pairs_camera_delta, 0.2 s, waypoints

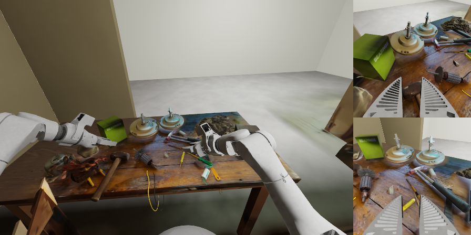R 60 155 749, -44 22 87, 81 -31 49, 42. L -343 128 740, 36 30 88, 88 21 -43, 47. Base. Camera 595, -4 -87 -49

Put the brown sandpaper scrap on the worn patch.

R: position x=+0 y=+0 z=+1 rotation rx=+0.3 ry=+0.4 rz=+0.0 grip=+1 | L: position x=+0 y=+0 z=+0 rotation rx=+0.1 ry=-0.2 rz=-0.1 grip=+1 | base forward=+10 left=+2 turn_left=-0.2
